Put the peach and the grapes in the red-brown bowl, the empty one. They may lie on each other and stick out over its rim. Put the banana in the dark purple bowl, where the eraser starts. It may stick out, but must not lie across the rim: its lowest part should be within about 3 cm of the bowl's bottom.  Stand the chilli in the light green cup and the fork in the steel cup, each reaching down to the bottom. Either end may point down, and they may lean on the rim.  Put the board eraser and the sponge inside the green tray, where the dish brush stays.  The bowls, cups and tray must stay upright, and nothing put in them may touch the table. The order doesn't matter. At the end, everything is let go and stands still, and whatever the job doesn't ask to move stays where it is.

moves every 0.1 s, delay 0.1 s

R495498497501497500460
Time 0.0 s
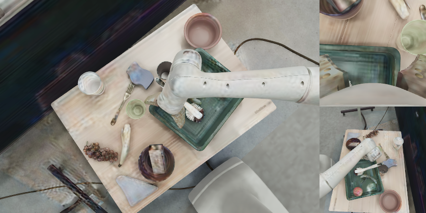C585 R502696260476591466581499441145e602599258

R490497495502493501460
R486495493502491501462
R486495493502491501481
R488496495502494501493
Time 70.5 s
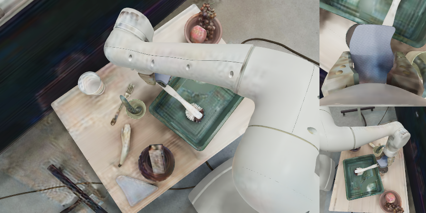C585 R497684299521598494526500596073e549579245

R515495501500494500490e510487497
R516496501501494500490e510487497
R516496500501495500490
R514496499500495500490
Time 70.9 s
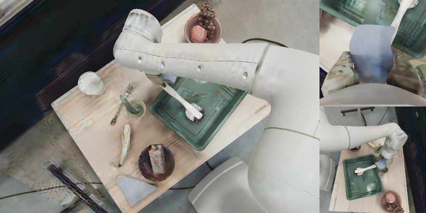C585 R503683299522598497518499598073e553575244

R514496501500495500490
R515497500500494500490
R516498500500494500490
R516498500500494500490
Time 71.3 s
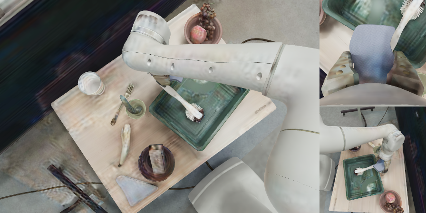C585 R508682299523597498510499599073e557572243

R515498500500495500490
R515498500500495501490
R516499501500494501490
R517500501500494500490
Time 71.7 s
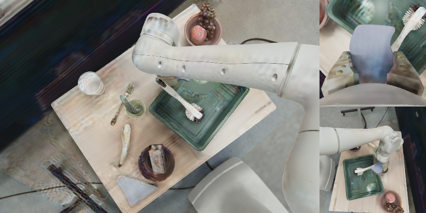C585 R514682299522598500500499600073e562569243

R516500500500494500490
R514500500500495500490
R515501500500495500490
R515503500500494500490
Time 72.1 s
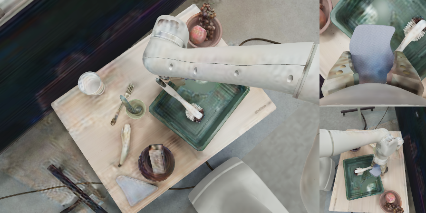C585 R519682299523597502493500600073e567567243

R516503500500494500490
R516503500500495500490
R515503500500495500490
R514504500500495500490
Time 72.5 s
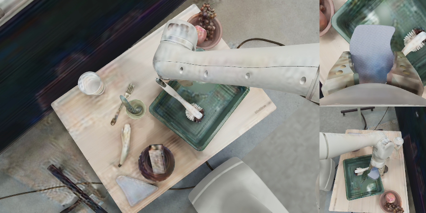C585 R525684299523597504483500599073e571565243

R514506500500494500490
R514507500500494500490
R515507499500494500490
R513507499500495500490e514500502
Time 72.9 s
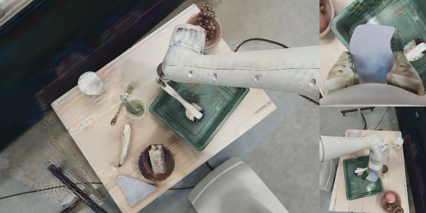C585 R530687298522597506474500597073e575564243

R512508500500495500490e513502503
R512510500500494500490
R513513499500494500490
R512513499500494500490
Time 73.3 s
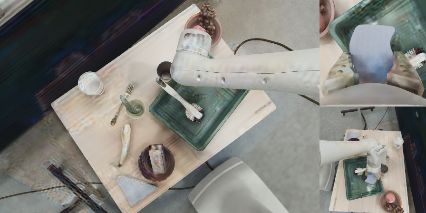C585 R534690299522597508467499594073e578564243

R511511499499495500490
R509512499499495500490
R509514500500494500490
R509515499500494499490
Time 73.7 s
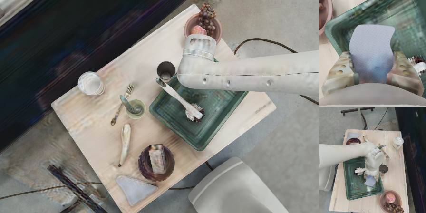C585 R537695298521597510458499591073e580565244

R509514499500494499490
R507513499500495500490
R507514499499495500490
R506515499499494500490
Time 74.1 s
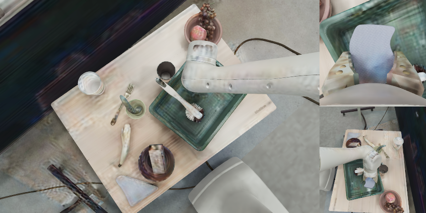C585 R540700298520597512451500587073e581567245

R506516499500494500490
R506516499500494500490
R505515499500494499490
R504515499500495499490
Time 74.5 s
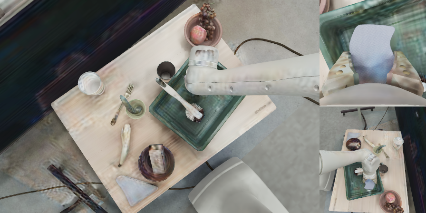C585 R541705298519597514444499583073e581569247

R503515498499494500490
R503516498499494500490e503509506
R505516499500494500490
R504514499500495500490
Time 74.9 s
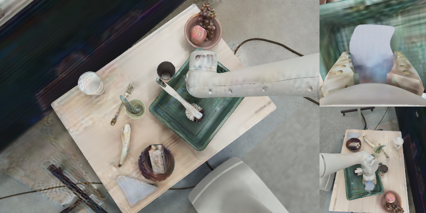C585 R542711298518597516436500577073e580572249

R503513499
R502515499
R502515499
R502514500
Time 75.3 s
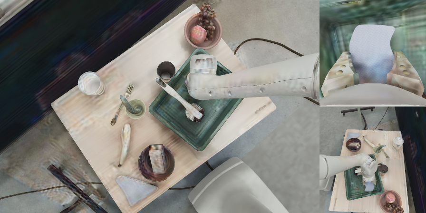C585 R542716298518597516435500576073e580575250

R501513500
R500508500500500500516
R499503500500500500516
R499500501500500500514
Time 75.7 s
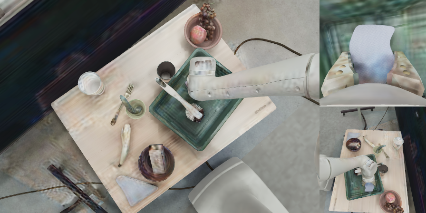C585 R543720298518597516435500576086e578577251

hold
hold
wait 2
R499495499
R499490499
